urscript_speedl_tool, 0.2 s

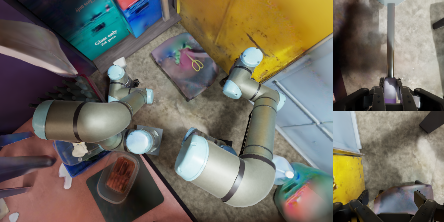R 267 979 279, 0 100 0, -86 0 -51, 85. L -319 1120 278, 0 100 -1, 90 1 44, 25. Camera 1391, -8 99 11, 100 9 0

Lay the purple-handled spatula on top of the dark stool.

speedl(in_tool([0.051, -0.009, -0.030, 0.00, 0.00, 0.00]), a=5) # right
rq_move(5) # right
speedl(in_tool([-0.009, 0.058, 0.001, -0.01, 0.02, -0.05]), a=5) # left
rq_move(225) # left
